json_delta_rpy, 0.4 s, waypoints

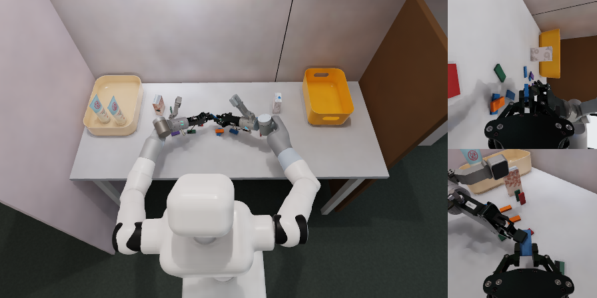R 614 -34 91, 44 83 -34, 83 -52 -19, 19. L 622 1 91, 44 -83 -33, -2 -38 93, 6. Camera -193 -46 1184, 50 -1 -87, -3 -100 -1

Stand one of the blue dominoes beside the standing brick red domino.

{"right": {"position": {"x": -0.1, "y": -2.0, "z": 0.0}, "rotation": {"roll": -0.4, "pitch": -0.2, "yaw": -0.4}, "grip": 0.51}, "left": {"position": {"x": 0.1, "y": 2.0, "z": 0.0}, "rotation": {"roll": -0.2, "pitch": -0.3, "yaw": 0.4}, "grip": 0.00}}
